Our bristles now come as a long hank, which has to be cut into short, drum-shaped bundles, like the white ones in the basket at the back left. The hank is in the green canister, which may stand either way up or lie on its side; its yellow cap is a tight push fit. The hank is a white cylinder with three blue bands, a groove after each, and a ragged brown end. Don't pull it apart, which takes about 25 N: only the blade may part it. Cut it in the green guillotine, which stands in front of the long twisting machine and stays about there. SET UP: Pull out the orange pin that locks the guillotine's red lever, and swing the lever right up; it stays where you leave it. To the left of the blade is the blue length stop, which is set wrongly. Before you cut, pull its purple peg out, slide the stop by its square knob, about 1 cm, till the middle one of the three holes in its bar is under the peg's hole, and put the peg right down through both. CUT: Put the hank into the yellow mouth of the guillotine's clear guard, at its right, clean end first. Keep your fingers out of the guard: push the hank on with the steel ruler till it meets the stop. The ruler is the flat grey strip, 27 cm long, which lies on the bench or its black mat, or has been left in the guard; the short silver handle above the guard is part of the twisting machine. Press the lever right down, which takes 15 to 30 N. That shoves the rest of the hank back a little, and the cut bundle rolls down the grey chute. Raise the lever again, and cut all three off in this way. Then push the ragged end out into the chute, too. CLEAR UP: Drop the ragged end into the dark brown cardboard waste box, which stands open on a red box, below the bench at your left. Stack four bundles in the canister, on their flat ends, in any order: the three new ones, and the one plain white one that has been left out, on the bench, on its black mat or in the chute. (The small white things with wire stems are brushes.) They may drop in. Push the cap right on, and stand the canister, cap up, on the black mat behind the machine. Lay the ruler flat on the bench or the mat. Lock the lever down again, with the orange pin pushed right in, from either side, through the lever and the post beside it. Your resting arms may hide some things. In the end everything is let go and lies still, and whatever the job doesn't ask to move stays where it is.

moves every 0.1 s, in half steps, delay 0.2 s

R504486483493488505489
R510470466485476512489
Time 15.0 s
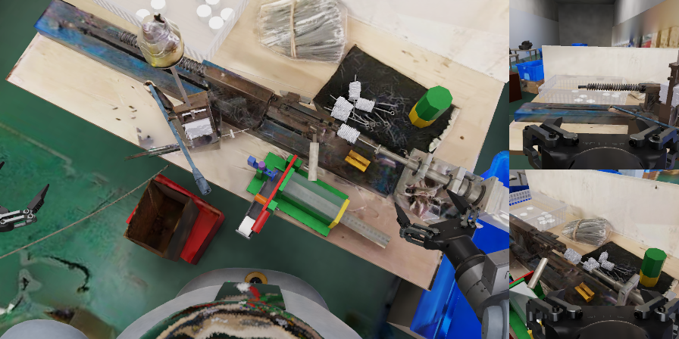C575 R577701287481556580597500524103e574657139 L387702299541524588590501457104e421687172

R523466461481472511481
R523470461481472509487e605418514
R508478469483472506481e601410519
R492492471483470506487
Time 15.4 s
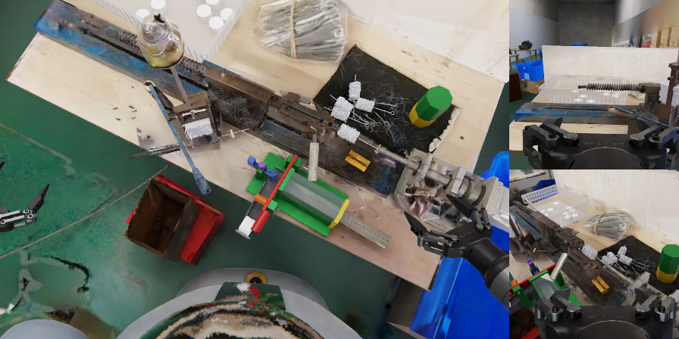C575 R578694280460562568590512542085e587650141 L387702299541524588590501457104e421687172

R469500482486470504484
R460508491488472502490e572444543
R441516496490472499488e573442551
R435526498492474497492
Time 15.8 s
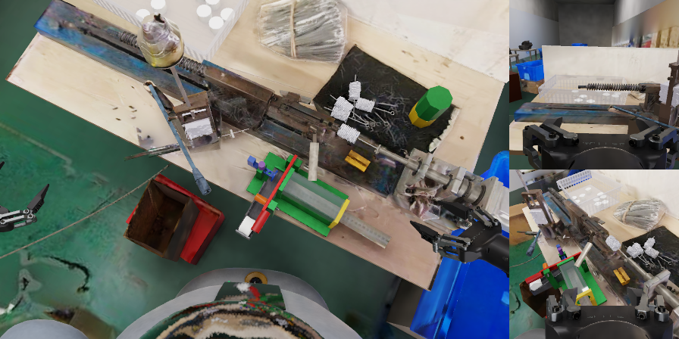C575 R572693277445566552579520558066e603638148 L387702299541524588590501457104e421687172

R446518501494482499495
R444516505496482499492e549470552
R437520510497480496492e557462567
R430526505496478497494
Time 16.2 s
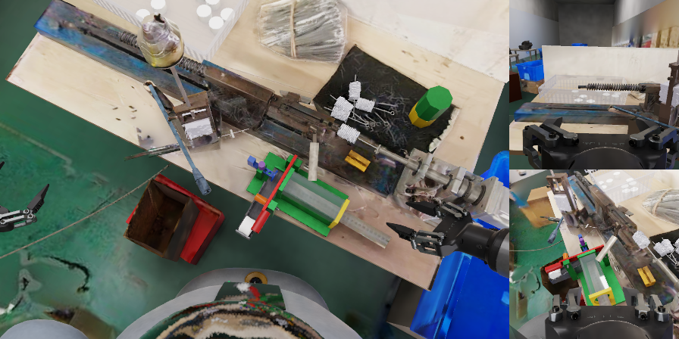C575 R562697278440569541571521568058e615630159 L387702299541524588590501457104e421687172

R430526505496480497492
R429524509497478496493
R428522507497478496495e551458614
R431524509497480494492e547448627
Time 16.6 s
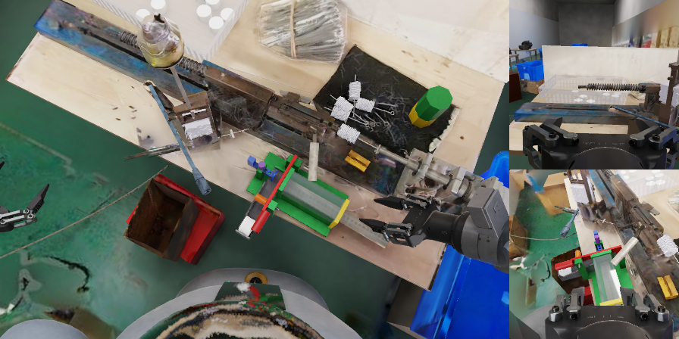C575 R548703279437572529561521577047e626624176 L387702299541524588590501457104e421687172

R432530505495480493493
R434528505495482495495
R439528510497484490493
R439532510498486486494
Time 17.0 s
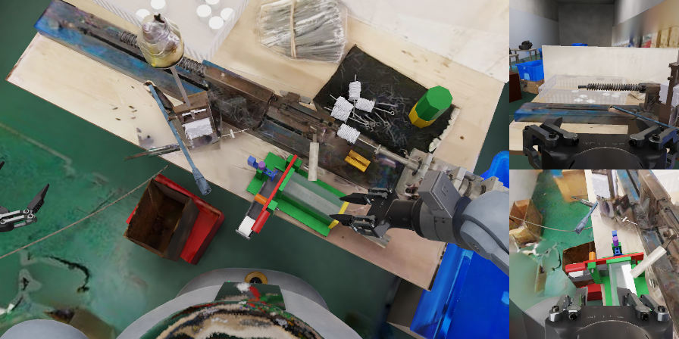C575 R534708282437575520551521583040e633614203 L387702299541524588590501457104e421687172

R442528506498488488495
R442528506498492486500
R439532510497494480500
R446526505498494484500e450478628
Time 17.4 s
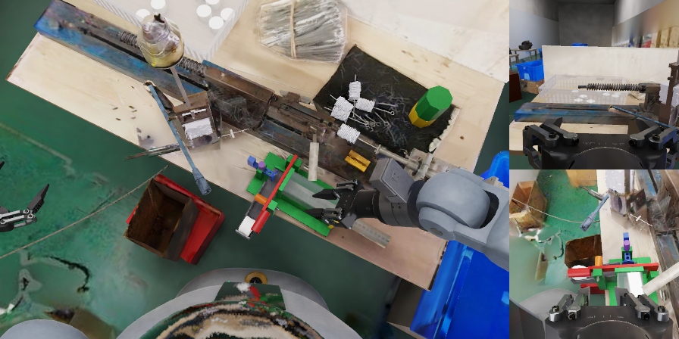C575 R523714285443581515548517586035e630605232 L387702299541524588590501457104e421687172

R448526505500496482500
R455532510501502476500
R453526508503500479500
R472514504501498490500e444484568
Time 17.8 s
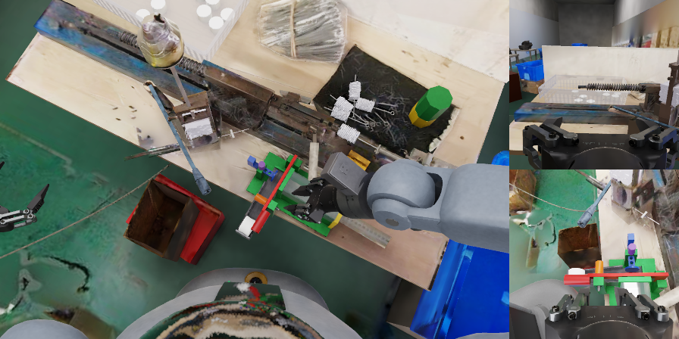C575 R513720287456589515549510586035e619602256 L387702299541524588590501457104e421687172

R478512505501500490500e443474560
R483514512502502486500
R477512507501500490500
R483510506501500492500
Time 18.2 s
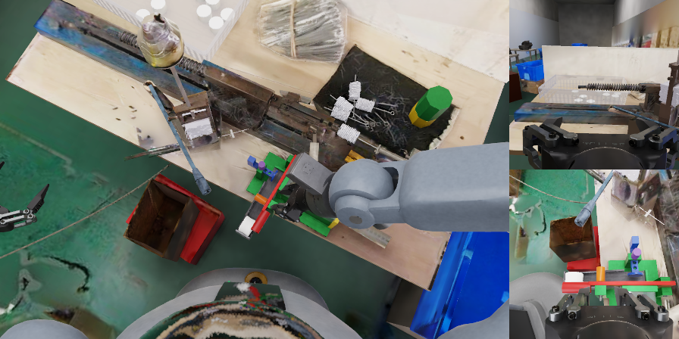C575 R507723288465592515551505586035e608600271 L387702299541524588590501457104e421687172

R487510506501502492500e450480537
R486508504501500494500e446472537
R491506507503500494500
R491506507501502494500
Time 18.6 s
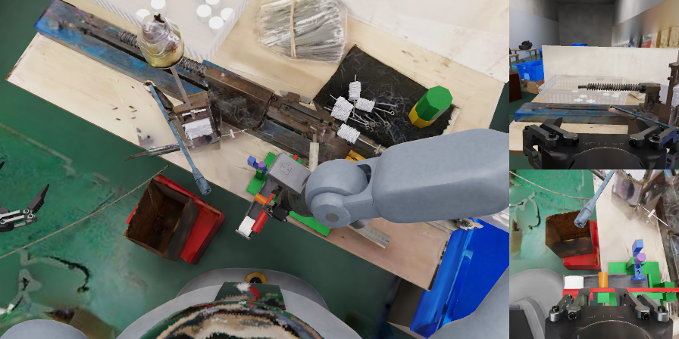C575 R504725289469594516551502586035e599599278 L387702299541524588590501457104e421687172

R487506506499500494500
R491504505e466484519
R496502503e477484509
hold
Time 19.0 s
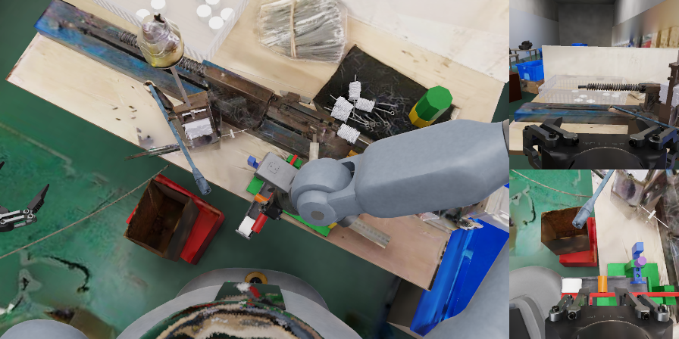C575 R502726290473595516552501586035e593597282 L387702299541524588590501457104e421687172

hold
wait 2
R495518505
R491536507
R491548507
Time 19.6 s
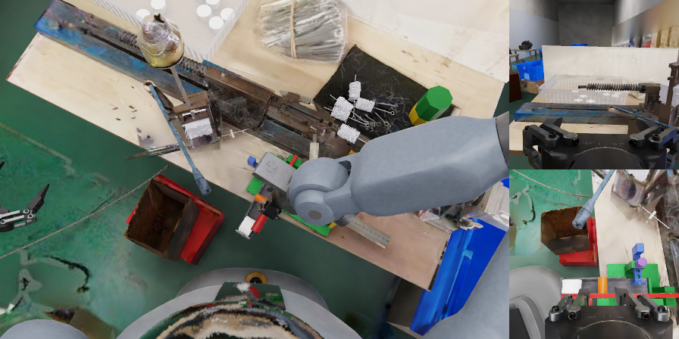C575 R502727290473595516552500586035e590597284 L387702299541524588590501457104e421687172

R491548507
R493536507
R497526504
R498512502502502500473
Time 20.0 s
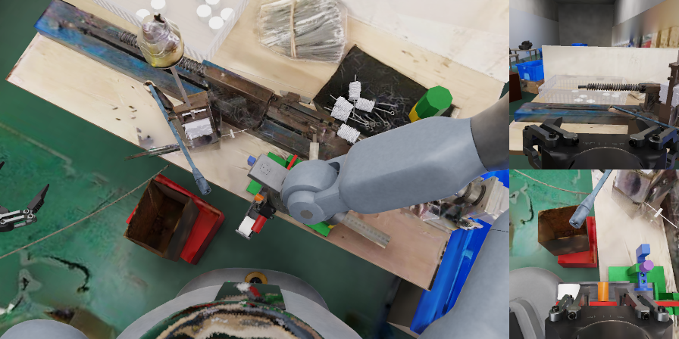C575 R500735292473595516552500586035e587602287 L387702299541524588590501457104e421687172

R500506498502502500473
R499502496500500500481
R497502494498498500493
R497502494498498500493
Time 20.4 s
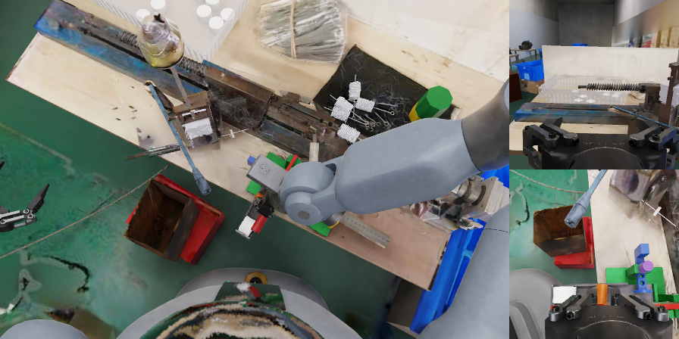C575 R500737293474595518553499585015e586604288 L387702299541524588590501457104e421687172

R499500494498500500493
R484500504
R473500512
R466500517
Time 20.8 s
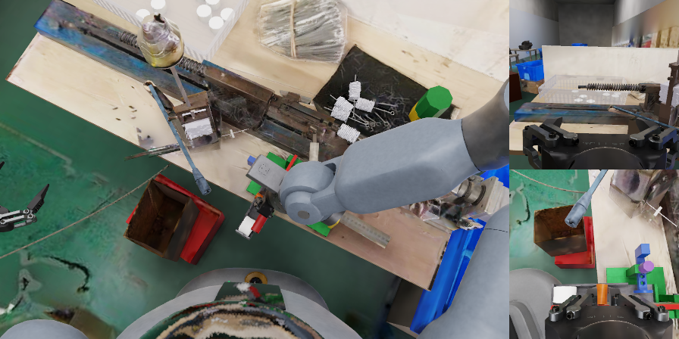C575 R500737293474595517552499585015e585604288 L387702299541524588590501457104e421687172

R481500511
R485500508
R485500508
R483500508
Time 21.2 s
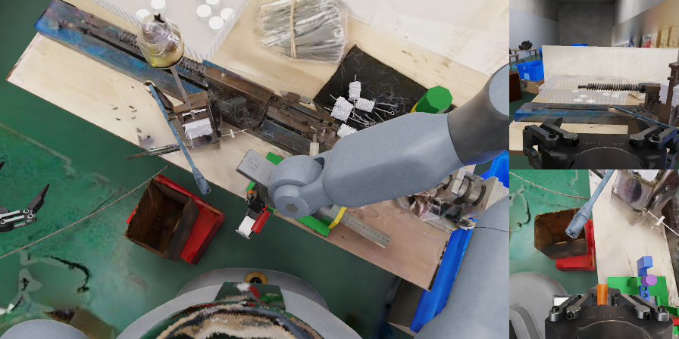C575 R495737295474595517552499585015e582605290 L387702299541524588590501457104e421687172

R485500508
R485500508
R487500510
R489500511
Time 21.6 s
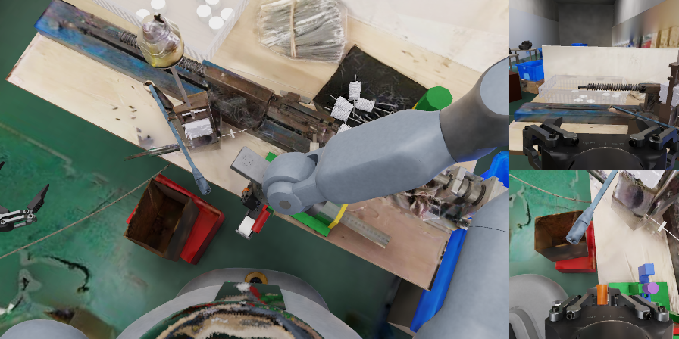C575 R492737296473595516552500585015e580606290 L387702299541524588590501457104e421687172

R493500509
R497500504
hold
hold
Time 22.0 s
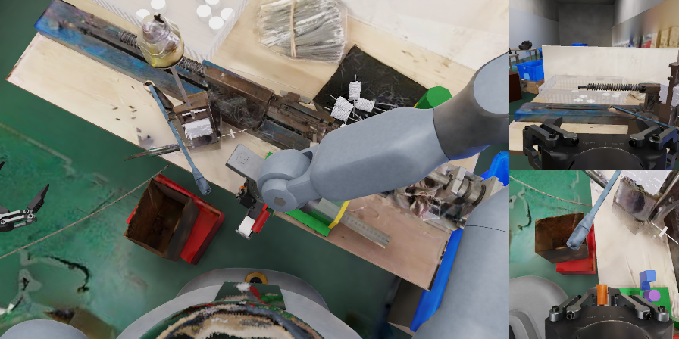C575 R491737297473595516552500585015e580604290 L387702299541524588590501457104e421687172

R500456514497494508490
R497412527494488519490
R507390541497488521490
R514398530494490519490e554420451
R532418512494494515490e550428447
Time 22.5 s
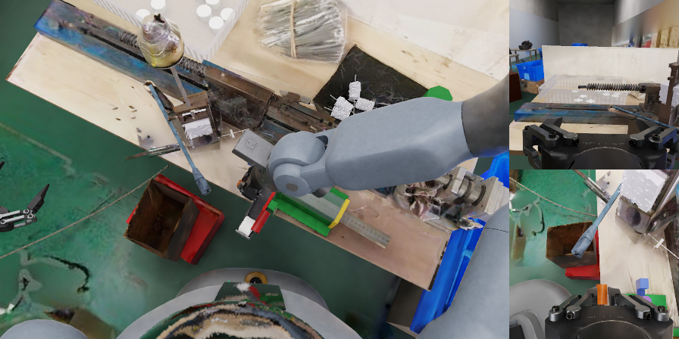C575 R490724300463592510546509589015e587597285 L387702299541524588590501457104e421687172

R553434503495496509490
R564456483495498505490
R564466478497500504490
R553478475e532464453
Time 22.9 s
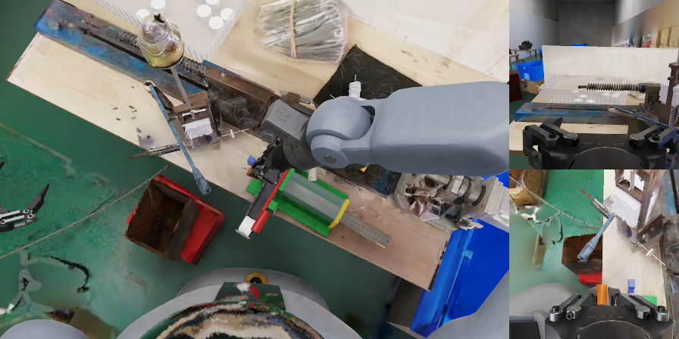C575 R499710300455589504541517590015e598585275 L387702299541524588590501457104e421687172

R553484475496502501490e523462457
R561486472494502499490
R567488469
R564488467496502501490
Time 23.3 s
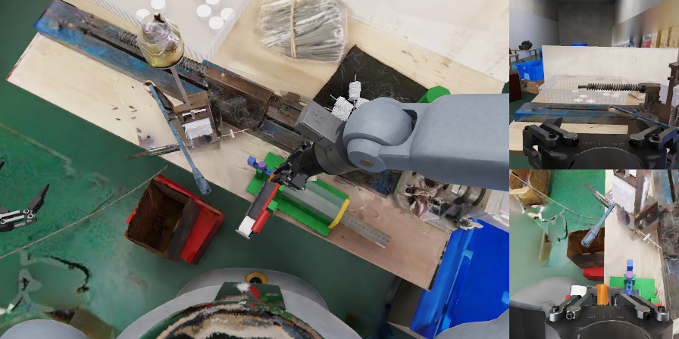C575 R510707295454589501542521589015e606580264 L387702299541524588590501457104e421687172

R564488465494502501490e534478437
R566488467496504501490e528474438
R540492483
R538492479498502500490
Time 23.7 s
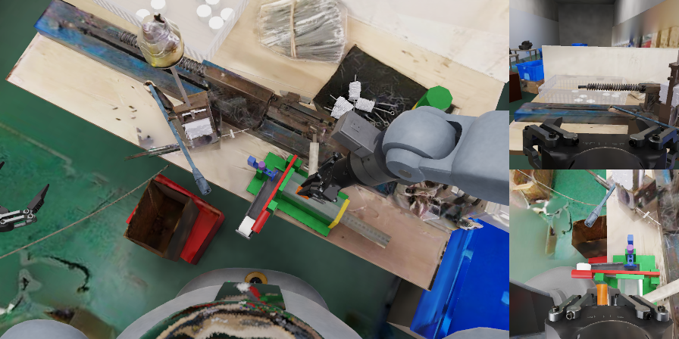C575 R524705288454589499543523587015e613577253 L387702299541524588590501457104e421687172

R553490473496500501490
R567490469494504501490e521482433
R538492483e503476465
R540492483
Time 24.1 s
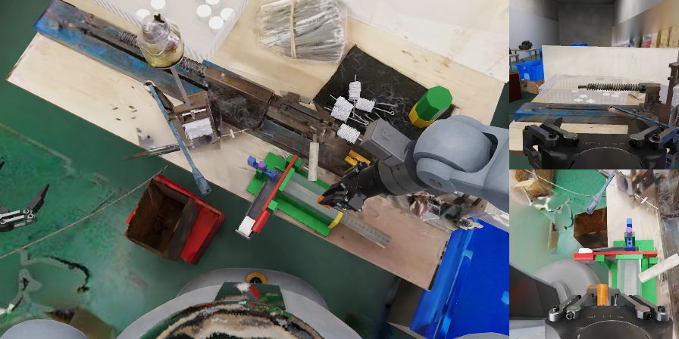C575 R533703282454589496544527586015e618575242 L387702299541524588590501457104e421687172

R553490471496500501490
R564488467494504501490
R540492485e500480466
R541496487e496478468
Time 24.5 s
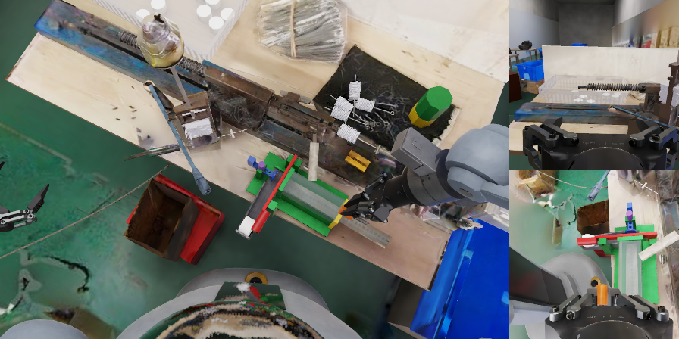C575 R543702277454589494544529585015e620572233 L387702299541524588590501457104e421687172

R555496475498502498490
R561496470
R561504474
R563514472502504498490
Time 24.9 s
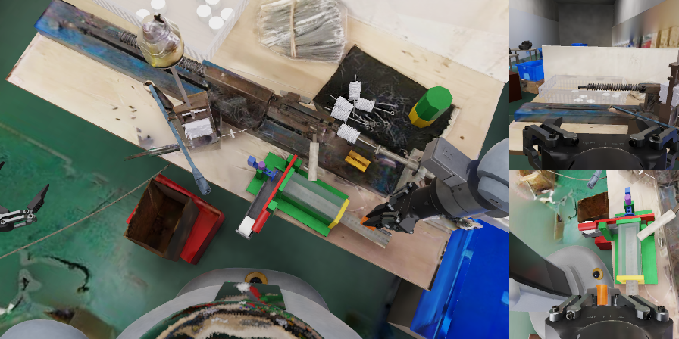C575 R553701272454589493546530584015e620569225 L387702299541524588590501457104e421687172

R547516478
R540526481504504499490e509508477
R546540480506502499490e511514478
R536534481
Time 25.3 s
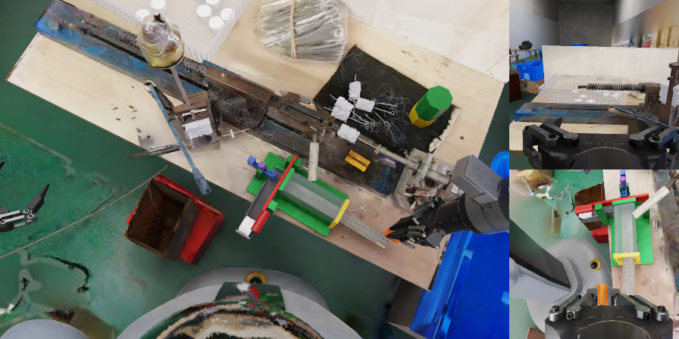C575 R563705267455589495547528583015e620567219 L387702299541524588590501457104e421687172

R526542486508502497490
R525556489514502496490
R520556481510502499490
R516558482508502501490
